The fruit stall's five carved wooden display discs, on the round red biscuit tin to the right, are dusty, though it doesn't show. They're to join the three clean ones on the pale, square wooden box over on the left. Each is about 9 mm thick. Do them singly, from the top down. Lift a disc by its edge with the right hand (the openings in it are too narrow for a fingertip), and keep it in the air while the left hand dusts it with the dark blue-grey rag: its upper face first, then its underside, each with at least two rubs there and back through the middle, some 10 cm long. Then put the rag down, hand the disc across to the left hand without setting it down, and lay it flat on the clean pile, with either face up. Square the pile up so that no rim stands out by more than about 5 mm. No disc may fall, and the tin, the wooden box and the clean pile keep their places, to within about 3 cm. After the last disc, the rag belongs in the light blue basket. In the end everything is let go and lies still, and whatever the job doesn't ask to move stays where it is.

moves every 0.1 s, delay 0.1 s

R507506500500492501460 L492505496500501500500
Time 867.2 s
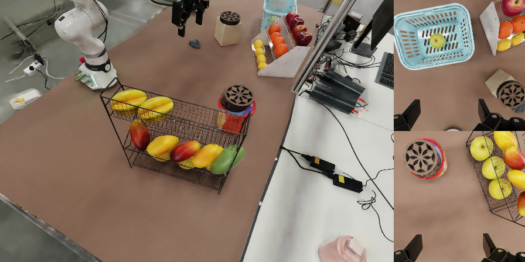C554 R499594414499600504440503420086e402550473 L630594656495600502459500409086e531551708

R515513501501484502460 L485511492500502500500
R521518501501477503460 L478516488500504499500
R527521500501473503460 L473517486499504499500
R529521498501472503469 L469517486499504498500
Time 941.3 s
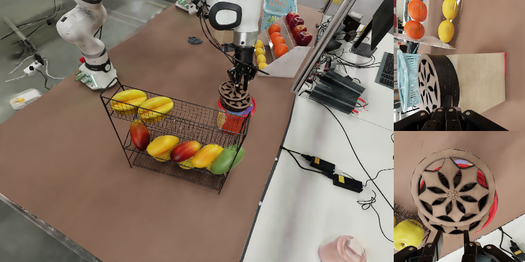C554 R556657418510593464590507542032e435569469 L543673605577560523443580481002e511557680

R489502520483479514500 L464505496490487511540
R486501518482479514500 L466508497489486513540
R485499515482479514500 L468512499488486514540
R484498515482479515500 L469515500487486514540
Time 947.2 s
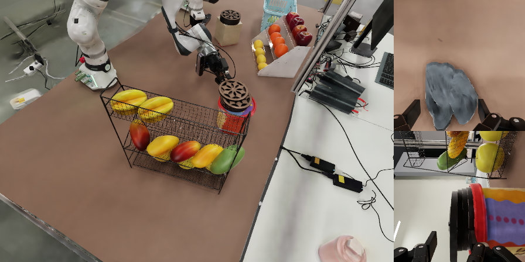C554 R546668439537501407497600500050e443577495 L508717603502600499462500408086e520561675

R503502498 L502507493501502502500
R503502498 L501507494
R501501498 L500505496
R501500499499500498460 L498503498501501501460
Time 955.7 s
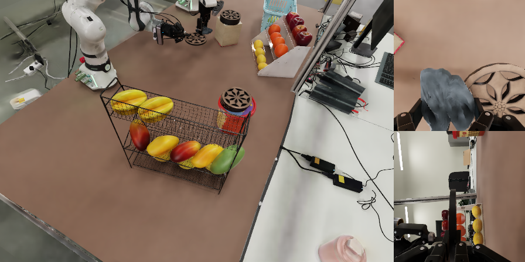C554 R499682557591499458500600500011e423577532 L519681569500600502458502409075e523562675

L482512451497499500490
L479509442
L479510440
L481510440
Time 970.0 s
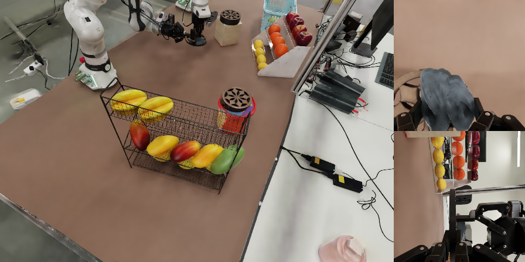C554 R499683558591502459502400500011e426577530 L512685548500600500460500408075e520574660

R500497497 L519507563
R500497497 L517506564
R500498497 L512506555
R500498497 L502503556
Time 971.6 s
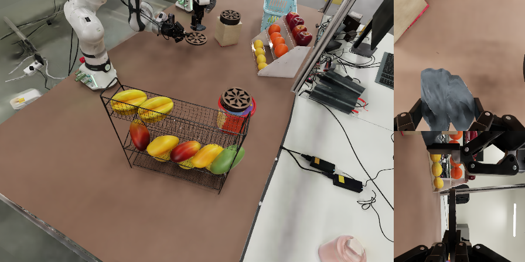C554 R499681557591499459500400501011e426577530 L510693597499600501459500409075e514553688

R500503501 L493548513
R500502501 L494549509
L493547507
L492541505
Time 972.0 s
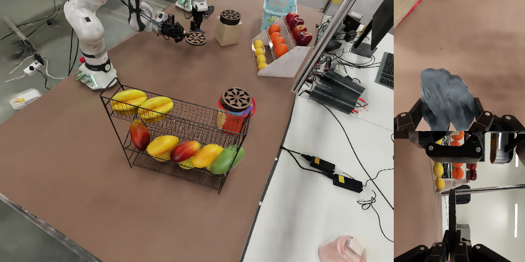C554 R499682557591500459501400501011e426577530 L510703601500600501459500409075e516555684

L492534503
L492528502
L492522502
L493518501
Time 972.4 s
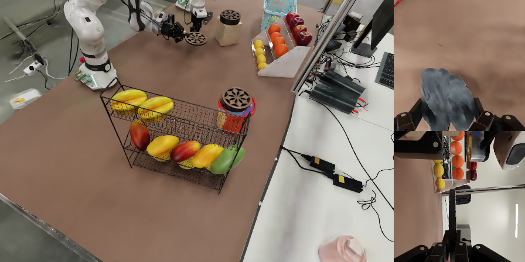C554 R499682558591501459501400500011e426577530 L509713602500600501459501409075e519559677

L493516500
L493514500
L494514499
L494514499
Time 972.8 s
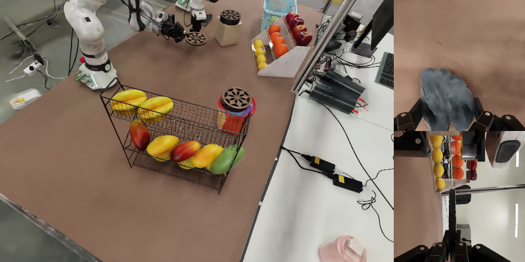C554 R499682557591501459501400500011e426577530 L509716603500600501459501409075e519561675

L494513498
L494510498499501500514
L494508497499501500512
L494506497499501499512
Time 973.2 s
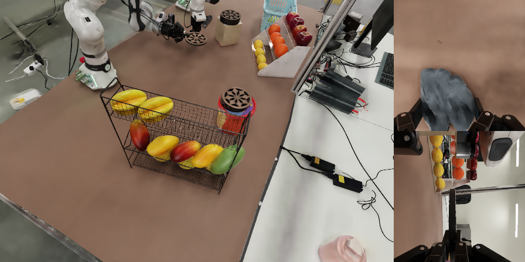C554 R499682557591501459501400500011e426577530 L509719604500600501460501409079e519562674

L494505496499501499507
L494505496
L494505497
L495505497
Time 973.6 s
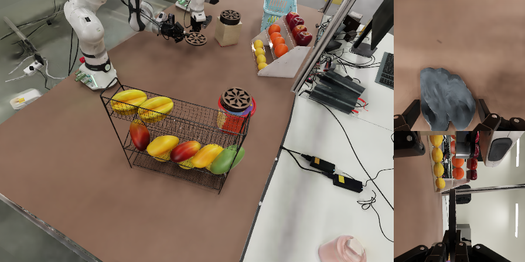C554 R499682557591501459501400500011e426577530 L508719603500600501459501409086e519562673

L497504498
L499502499
hold
hold
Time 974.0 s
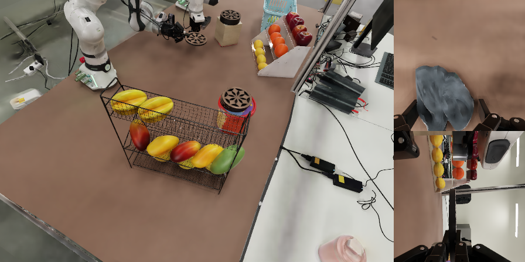C554 R499682557591501459501400500011e426577530 L507720603500600500459501409086e519563672

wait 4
R500500500485500506490 L500484500
R500500500470500513490 L501469500
R500500500462500517490 L501459501
R500500501456500519490 L502449504
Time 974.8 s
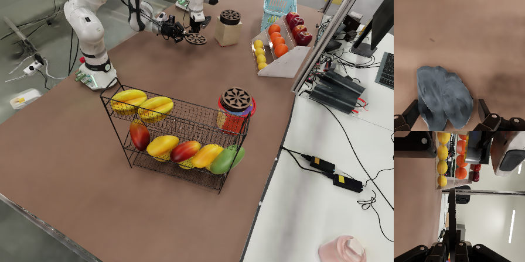C554 R499682557591501459511403521011e426577530 L507716600500600498460499409086e518561675

R500500501453500521490 L503444508
R501499501455499520490 L503447512
R501499502452499521490 L503447513502502500463
R501498502449499522490 L503448513503502500463
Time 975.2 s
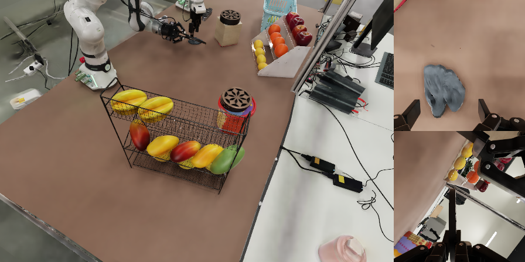C554 R499683557591501459529427562011e426577530 L508702598501600497460498408084e515555684

R500498501455500520490 L503455513503502500466
R500498502449500522490 L504457508503502500476
R500498502443499525490 L504458502503502501487
R501498502456499519490 L504459494503502502500
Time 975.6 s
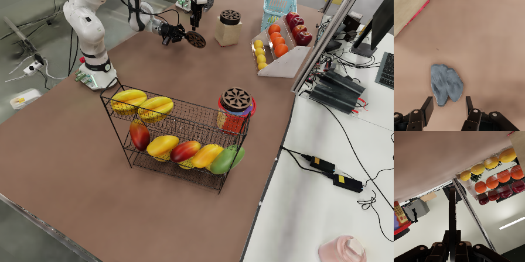C554 R498683557591501458541476588011e425577530 L509689597502600497460498409049e511551692

R501498502474499511490 L504459487503502502500
R501498502488500504490 L504463481503501502500
R501498501495500501490 L504466477503501502500
R501498502 L504470474504502503500
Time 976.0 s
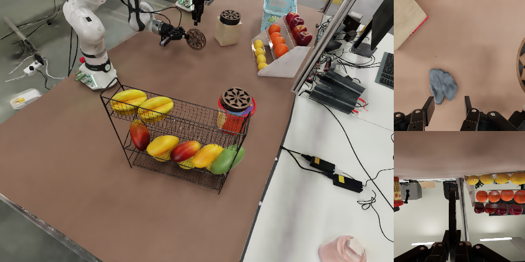C554 R498683556591501458542499591011e424577531 L512678590503600496460498408049e510550695

R501498502 L504473471504502503500
R501498502 L504477468504502503500
R500499502 L505479466504502503500
L504481464504503503500
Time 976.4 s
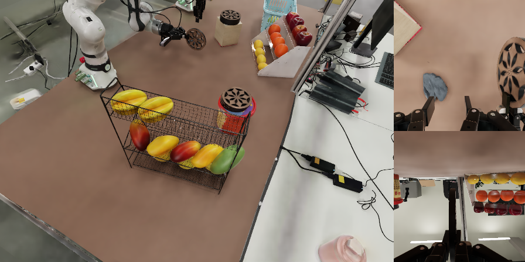C554 R498683557591500459541501591011e424577531 L513669581502600496460497408049e512551692

L503482463504502502500
L500485460504502502500
L496488459504502502500
L493494470505501502500
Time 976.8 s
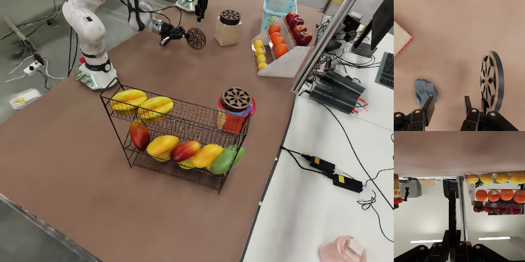C554 R499682557591500458542500591011e424577531 L515663569502600496459497409049e515555685

L490497472505501502500
L489499474504501502500
L489498475504501502500
L491499482504501502500
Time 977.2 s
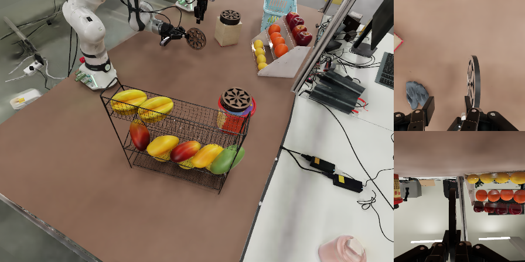C554 R499682557591500458542500591011e424577531 L513662561501600497459497409049e517558678

L491500485504500501500
L492500488503500501500
L492500489503500501500
L492500491503501501500
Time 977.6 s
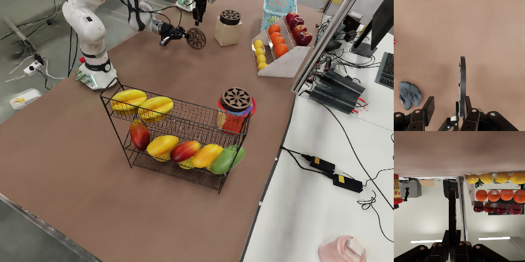C554 R499682557591500458542500591011e424577531 L511662556501600497459497409049e518561674

L493500492504501501500
L494500493504501501500
L494500492504501501500
L495500493503500501500
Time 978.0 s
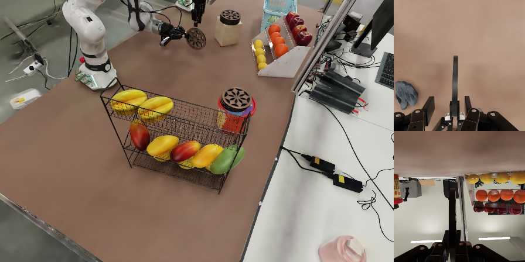C554 R499682557591500458542500591011e424577531 L510662553501600497459498409049e518563671

L496500496503500501500
L497500499503500500500
L498500502503501500500
L499499503503501500500
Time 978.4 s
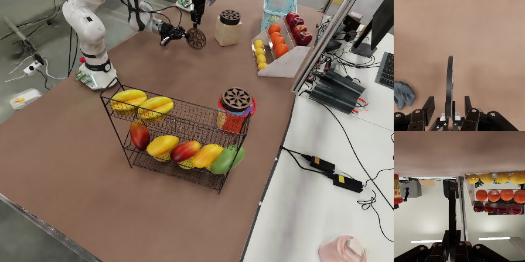C554 R499683557591500458542500591011e424577531 L509662551501600497459497409049e518564670

L499499503503501500500
L499499503503501500500
L499499502
hold
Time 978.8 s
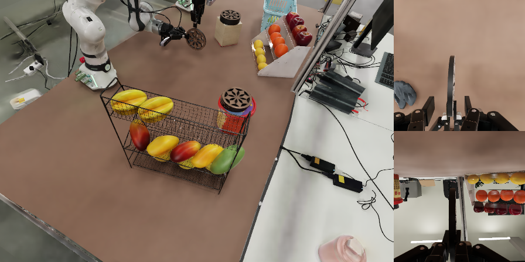C554 R498683557591500458542500591011e424577531 L509662552501600499459499409049e518565669

hold
hold
hold
hold
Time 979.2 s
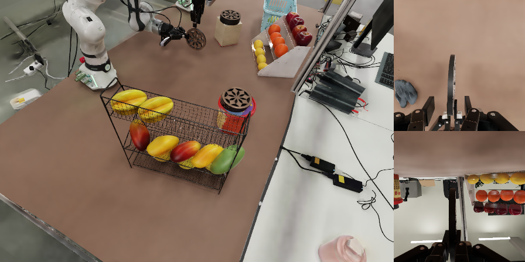C554 R499683557591500458542500591011e424577531 L509662552501600500459500409049e518565669

hold
hold
L500515501
L500530501
L500533501
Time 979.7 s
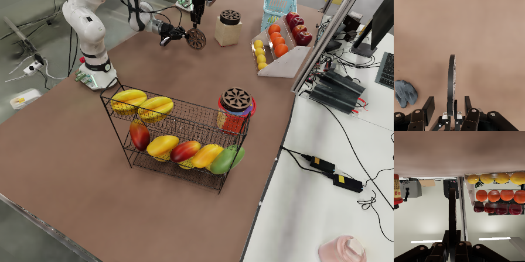C554 R499683557591500458542500591011e424577531 L509664552501600501458501409049e519566668

L499531500
L499524500
L499514500
L499508500
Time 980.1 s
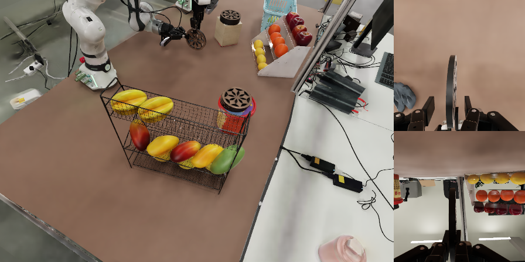C554 R499683557591500458542500591011e424577531 L509672553500600502458502409049e519568666

L499504500
L499503500
L499503500
L500503500
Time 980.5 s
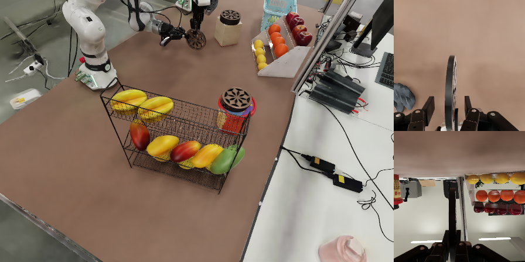C554 R499683557591500458542500591011e424577531 L509672552500600502458502409049e519568665

L500502502498499500460
L500501503499499500460
L501498503500499500460
L501497503500499500463
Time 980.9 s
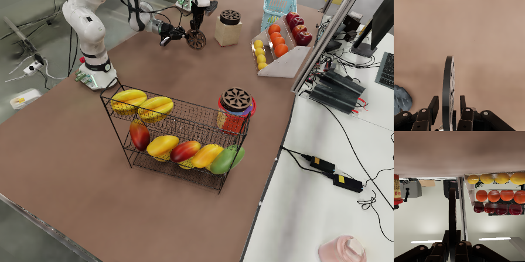C554 R499683557591500458542500591011e424577531 L509674552500600500457500410026e519568666

L501496502500499500474
L500497502500499500484
L500498501500499500489
L500499501500499500489
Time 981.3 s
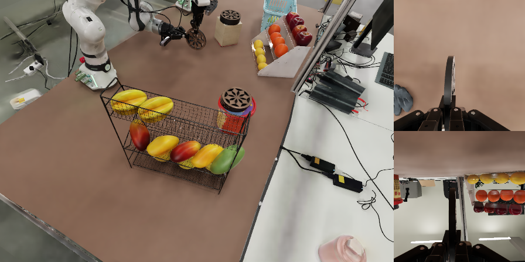C554 R499683557591500458542500591011e424577531 L509673553501600500458500409011e519568666

L500499500500499501489
hold
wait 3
R500500499499500500522
R500500499499500500522
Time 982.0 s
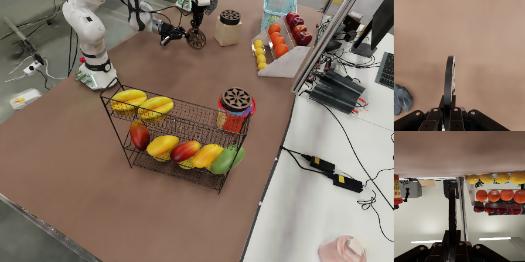C554 R499683557591500458542500591011e424577531 L509673552500600500459500409011e519568666

R500500499499500500521
R500499500499500500513 L498500500
L496501501
R500498501 L496502501
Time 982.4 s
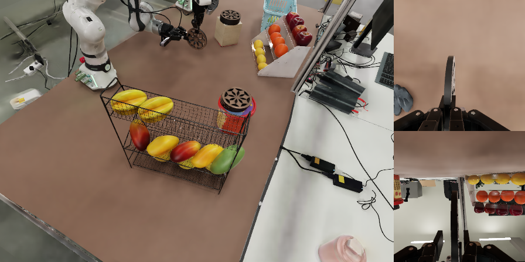C554 R499683557591500458542500591033e424577531 L510673552500600500460500409011e520567667

R500498501 L496502501
R500498501 L498501500
R500498501
R500498501
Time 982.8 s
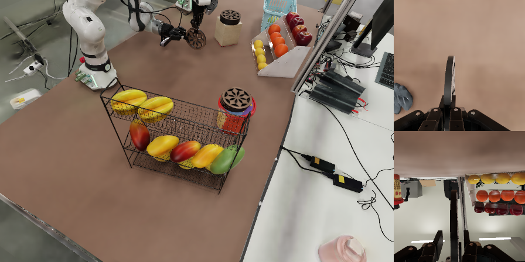C554 R499683557591500458542500591033e424577532 L509673553500600500459500409011e520567667

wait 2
R487499507 L507495497
R475499513 L513489494
R470496498 L517482500
R470494481 L520477508
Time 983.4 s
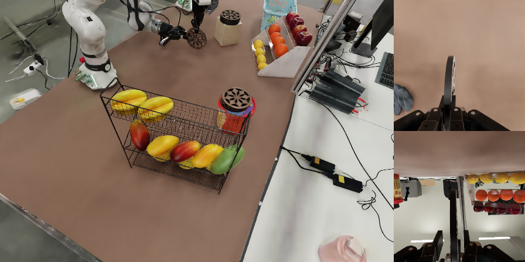C554 R495683559591500459541501591033e423576532 L511672552500600499459499409011e520567667

R476492467 L518476514
R486488454 L516475521
R492485449503501500500 L514475527
R496485449504501501500 L512478530
